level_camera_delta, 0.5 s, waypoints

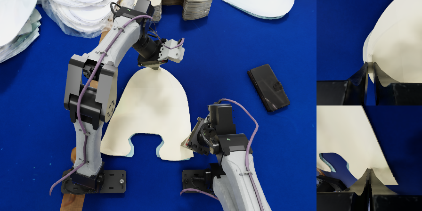R 104 838 120, -38 88 27, 79 46 -40, 0. L 11 806 380, 55 82 -15, -23 -2 -97, 9. Camera 865, 2 96 28, 100 -2 0

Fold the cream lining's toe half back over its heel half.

R496506503503497504500 L497447458514495513491
